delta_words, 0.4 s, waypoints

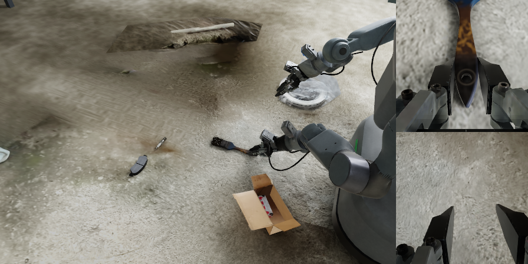R 354 808 1027, -54 82 20, 34 0 94, 40. L 228 980 826, -68 67 31, 41 0 91, 21. Camera 993, 0 72 70, 100 0 0

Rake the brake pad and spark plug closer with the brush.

R open 1 L up 17 near 1 close 21
